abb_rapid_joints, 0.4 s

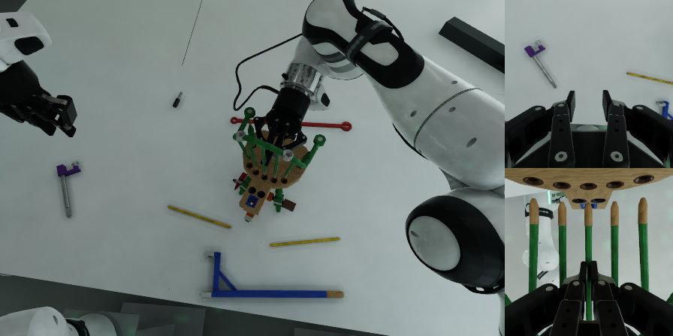R joints 16 51 13 -54 42 57 56, 429 13 224, -90 29 -33, -31 -95 1, 6. L joints 25 -34 -21 -130 -11 99 10, 391 417 312, 0 0 -100, 5 -100 0, 38. Camera 140 8 756, 45 5 -89, 14 -99 1
T_ROB_R: MoveAbsJ [16.0,51.1,13.4,-54.2,41.9,57.0,55.9], vmax, fine, tool0;
T_ROB_R: g_MoveTo 6.5;
T_ROB_L: MoveAbsJ [24.8,-34.1,-20.7,-130.5,-11.4,99.0,9.9], vmax, fine, tool0;
T_ROB_L: g_MoveTo 37.7;

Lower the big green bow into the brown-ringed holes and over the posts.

T_ROB_R: MoveAbsJ [16.3,51.2,12.9,-55.3,41.1,57.8,53.8], vmax, fine, tool0;
T_ROB_R: g_MoveTo 0.0;
T_ROB_L: g_MoveTo 37.4;
